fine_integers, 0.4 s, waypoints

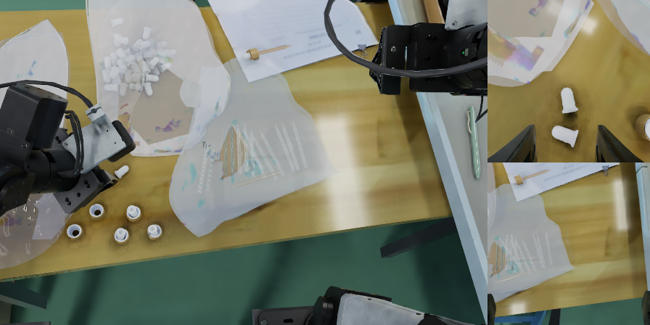R 278 -299 314, 46 -1 -89, 1 -100 2, 98. L 252 80 50, 32 -48 -82, -84 -54 -1, 41. Camera -1 -6 719, 36 -18 -91, -7 -98 17
27781,-29915,31419,30376,147,7368,9820,25247,7987,4985,24197,-13193,7669,4115

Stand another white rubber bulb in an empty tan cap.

27767,-29899,31428,30380,150,7370,9820,26042,6163,1774,24128,-12943,7994,4193
